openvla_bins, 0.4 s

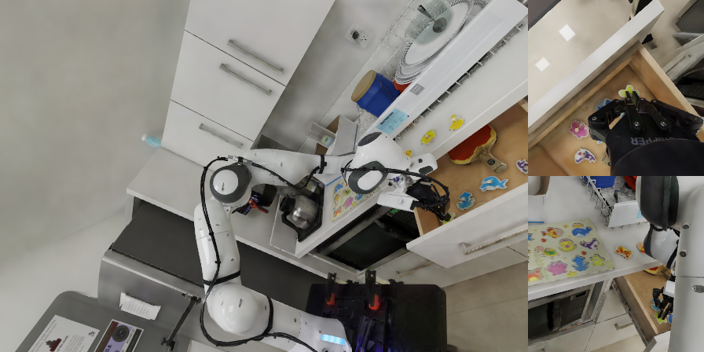R 548 122 780, 73 67 15, -19 -1 98, 12. Camera 567, -89 -43 -16

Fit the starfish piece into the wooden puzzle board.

67 89 132 140 126 126 1
